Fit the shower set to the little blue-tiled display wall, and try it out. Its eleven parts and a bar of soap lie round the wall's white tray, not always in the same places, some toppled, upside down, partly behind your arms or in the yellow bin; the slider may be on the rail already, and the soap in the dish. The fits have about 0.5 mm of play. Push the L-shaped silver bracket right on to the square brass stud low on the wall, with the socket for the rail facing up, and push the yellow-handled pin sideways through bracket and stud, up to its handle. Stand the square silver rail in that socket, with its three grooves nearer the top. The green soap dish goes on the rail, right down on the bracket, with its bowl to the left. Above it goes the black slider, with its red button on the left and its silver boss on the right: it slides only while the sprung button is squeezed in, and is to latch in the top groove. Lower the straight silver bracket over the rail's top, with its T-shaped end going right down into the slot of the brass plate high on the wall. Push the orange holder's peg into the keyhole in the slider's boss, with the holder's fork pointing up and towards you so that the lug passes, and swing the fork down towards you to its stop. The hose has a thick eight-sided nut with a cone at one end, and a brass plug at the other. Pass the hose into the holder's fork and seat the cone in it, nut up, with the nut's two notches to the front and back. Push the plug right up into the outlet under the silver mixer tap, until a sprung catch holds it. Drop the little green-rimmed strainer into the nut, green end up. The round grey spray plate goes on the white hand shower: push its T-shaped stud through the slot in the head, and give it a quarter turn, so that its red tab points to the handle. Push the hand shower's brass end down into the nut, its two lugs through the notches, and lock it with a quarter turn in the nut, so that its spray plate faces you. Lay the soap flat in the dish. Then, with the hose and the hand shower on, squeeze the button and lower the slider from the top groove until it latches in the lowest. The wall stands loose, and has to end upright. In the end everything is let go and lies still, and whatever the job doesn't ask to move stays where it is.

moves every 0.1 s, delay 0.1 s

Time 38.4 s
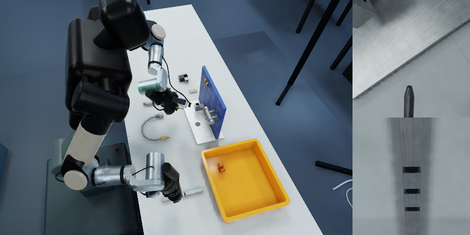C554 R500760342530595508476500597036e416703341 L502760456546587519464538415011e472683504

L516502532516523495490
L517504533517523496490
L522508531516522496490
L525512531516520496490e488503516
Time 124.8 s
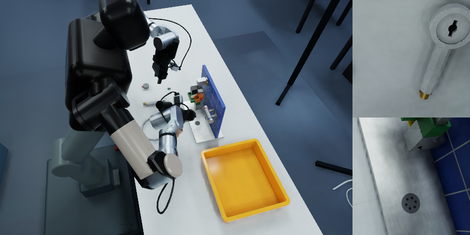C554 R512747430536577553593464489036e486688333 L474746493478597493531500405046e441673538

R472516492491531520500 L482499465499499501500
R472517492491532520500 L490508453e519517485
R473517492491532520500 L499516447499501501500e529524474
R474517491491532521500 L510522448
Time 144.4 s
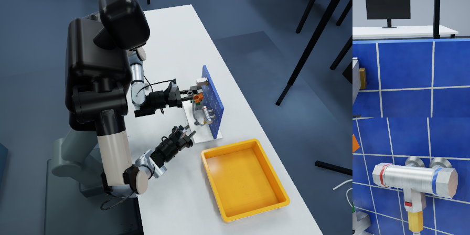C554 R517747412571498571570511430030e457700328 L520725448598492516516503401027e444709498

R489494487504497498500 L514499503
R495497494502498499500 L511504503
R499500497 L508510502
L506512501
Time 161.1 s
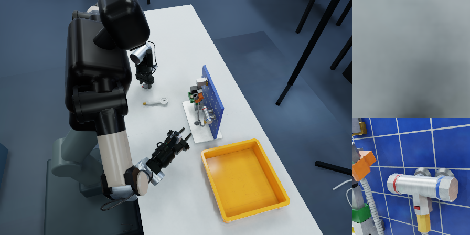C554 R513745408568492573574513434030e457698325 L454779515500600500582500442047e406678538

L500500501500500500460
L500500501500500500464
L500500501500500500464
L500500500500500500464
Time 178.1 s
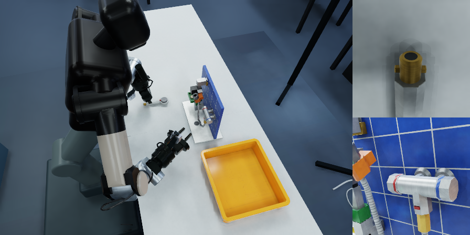C554 R513745408568492573574513434030e457698325 L462773480525597504483500599040e385705497

L500521500e500503492
L502515499e502504492
L503507501499500500460
L502502502499500500460
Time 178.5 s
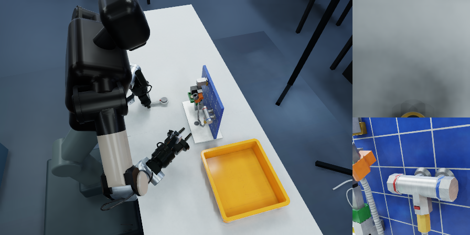C554 R513745408568492573574513434030e457698325 L460781479524597504483500599033e384705495

L503499502500500499475
L502499501501500499481
L501500501501500500481
L501500500500500500481
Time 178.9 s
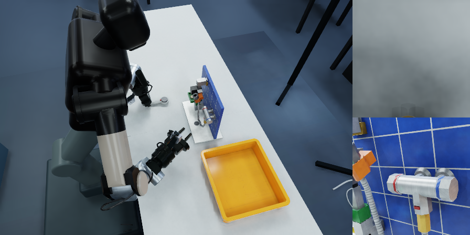C554 R513745408568492573574513434030e457698325 L461782480524597504483500599020e384705495

hold
hold
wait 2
L500490500
L500481500
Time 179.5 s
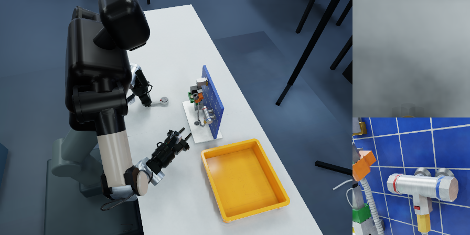C554 R513745408568492573574513434030e457698325 L461781479524597504483500599020e384705496

L505473497502504497490
L510468494504508494490
R498500504501502505507 L519476486507515490490
R496499508502505511507 L525486482510520487490
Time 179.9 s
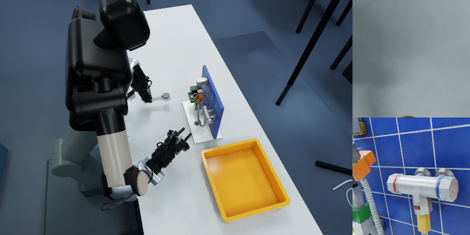C554 R513745408568493573573514433031e456697325 L465770477531595506492496600020e384705496

R493497513504507519500 L528489478510522485490e504503499
R490496516506509524500 L528490479510522485490e505503500
R487495521507511529500 L528491479510521485490
R487496522507513531500 L529491479510522485490
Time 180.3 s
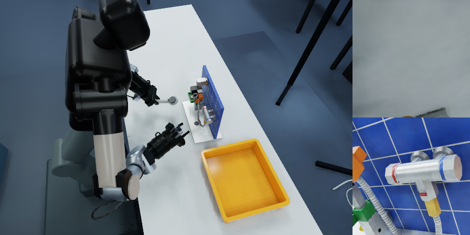C554 R510745414576511564557537427036e449698324 L477765469554584506520480596020e386706497

R492494514505508519500 L516495488506513492490
R494494511505507517500e491505506 L516494488506512492490
R494497510503506516500e501504505 L512496491505509494490
R489494520506508523500 L517494488506513491490
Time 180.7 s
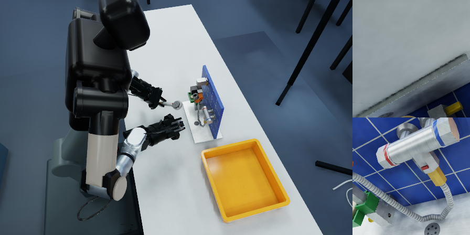C554 R507744420577532556532556424036e439701327 L485762463566575502536466587020e390707500

R487495523507512531500 L524492483510519487490
R484491530509513535500 L527490480511521485490
R485492529508513534500 L523492483508517488490
R487491527507512532500 L519493487507514490490
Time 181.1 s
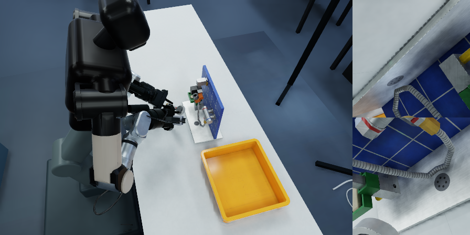C554 R501743428564561547488568428036e443707336 L495758456578562492549448571019e396708504

R490492523506510526500 L514495491506511493490
R492492519506509521500e502513537 L509497494504507495490
R494495513504506515500e501508526 L504498497501503498490e500501498
R497496509503504510500 L501500498
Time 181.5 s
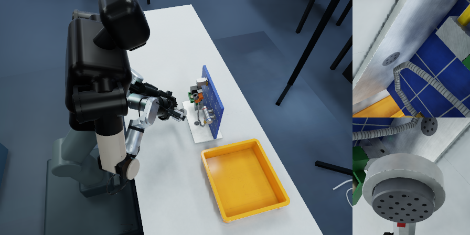C554 R496741437545577545454563438036e446714351 L500756452582555485552439560019e400708506

R499498504501503505500
hold
hold
hold
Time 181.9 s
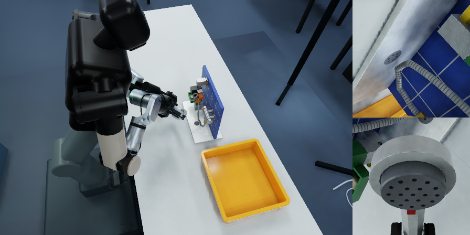C554 R496740439541579545448561440036e447715355 L500756452582555484552439560019e400709505

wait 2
R505508503
R511515505501499500500
R515521508
R517525510e516499502
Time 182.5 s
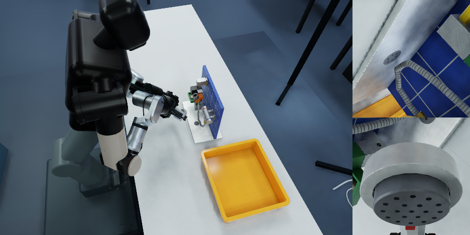C554 R499744441541579546448561441036e448715355 L500756452582555484552439560019e400709505

R512521510e517499503
R508515508
R503507504
R500501501
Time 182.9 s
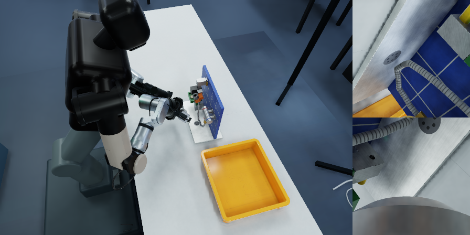C554 R503752444541579545448561440036e453714356 L500756452582555484552439560019e400709505

R500499501500499501464
R500499501500499501464
R501499500500500500479
R500500500500500500482
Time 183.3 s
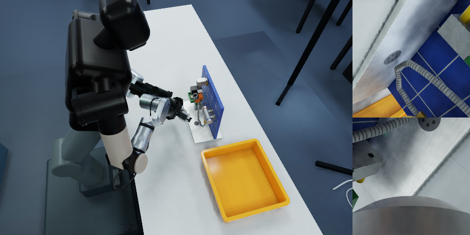C554 R503752444540580546448561440020e453714357 L500756452582555484552439560020e400709505

R500500500500500500481
R500500500500500500481
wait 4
L500500500500500500514
L500500500500500500513
L500500500500500500510
hold
